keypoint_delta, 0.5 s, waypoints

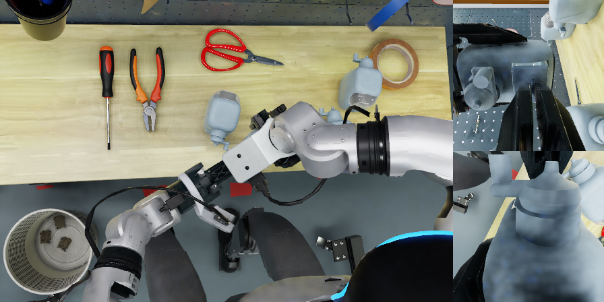R 199 722 87, 1 100 0, -57 1 82, 60. L 160 736 61, 85 3 53, -2 100 -2, 3. Camera 876, 18 98 10, 98 -18 0

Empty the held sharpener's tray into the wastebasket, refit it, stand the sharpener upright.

R498499499476501532521501465 L506498506501493500500502500
